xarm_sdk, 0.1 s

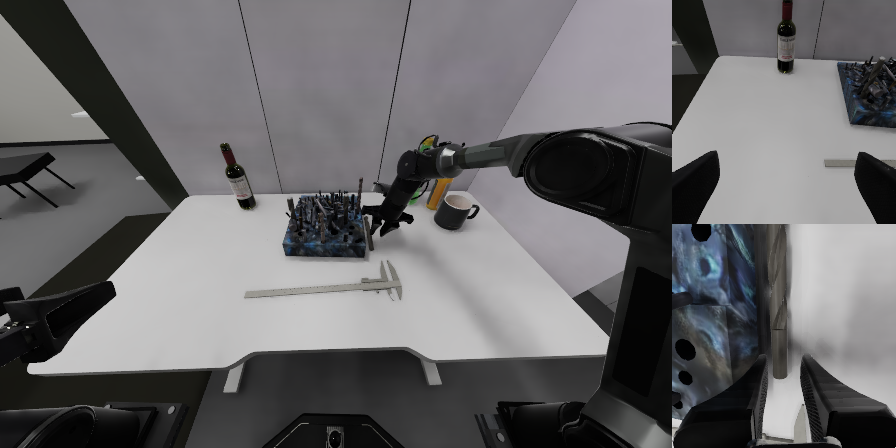R 414 -135 55, 7 24 -97, -1 -97 -24, 24. L 116 309 253, 86 3 -51, 5 -100 3, 99. Camera 17 -11 456, 73 0 -68, 0 -100 0
right.set_servo_cartesian([414.2, -135.3, 55.1, -165.8, -3.5, -1.6])
right.set_gripper_position(205)
left.set_servo_cartesian([116.3, 308.7, 252.8, 176.9, -59.1, 5.7])
left.set_gripper_position(850)

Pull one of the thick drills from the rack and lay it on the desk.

right.set_servo_cartesian([414.0, -128.4, 34.3, -165.8, -3.1, -1.0])
